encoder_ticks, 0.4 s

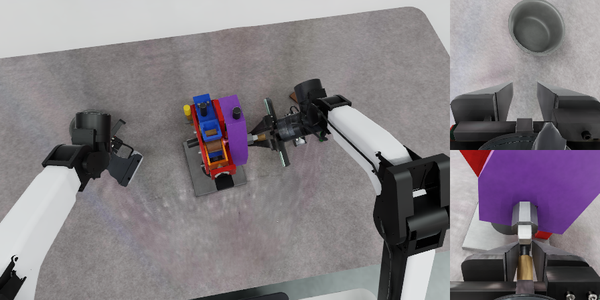R joints 5 131 97 -41 -59 88, 452 -107 81, 5 86 -50, 95 11 29, 15. L joints -13 114 87 -36 -20 123, 483 252 90, 49 23 -84, 70 -68 22, 29. Camera 162 1 748, 38 -6 -92, -16 -99 0
2106,3539,3146,1584,1380,3048,15,1904,3339,3042,1642,1822,3452,29

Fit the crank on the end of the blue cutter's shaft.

2104,3619,3292,1325,1373,3050,0,1904,3339,3042,1642,1822,3452,29
